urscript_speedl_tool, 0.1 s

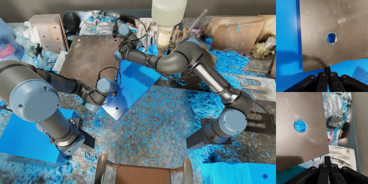R -124 978 1024, -6 77 64, 16 -62 77, 1. L -175 970 530, 2 89 46, 5 -46 89, 1. Camera 1005, -2 89 45, 100 2 0

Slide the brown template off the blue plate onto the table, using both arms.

speedl(in_tool([0.011, -0.004, 0.004, 0.00, 0.00, 0.00]), a=5) # right
rq_move(255) # right
speedl(in_tool([0.000, 0.000, 0.000, 0.00, 0.00, 0.00]), a=5) # left
rq_move(255) # left
